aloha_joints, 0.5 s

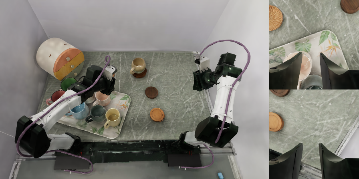R joints -23 80 87 -74 -26 -44, 276 -366 247, 50 26 -82, 45 -89 -1, 32. L joints -31 74 57 -22 6 5, 305 104 188, 61 -49 -62, -62 -79 1, 34. Camera -177 5 958, 51 -4 -86, -2 -100 4
[-0.543, 1.289, 1.000, -0.389, 0.100, 0.081, 0.37, -0.398, 1.394, 1.513, -1.292, -0.447, -0.774, 0.35]

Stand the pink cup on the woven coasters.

[-0.535, 1.261, 0.909, -0.417, 0.083, 0.075, 0.36, -0.398, 1.394, 1.513, -1.292, -0.447, -0.774, 0.35]
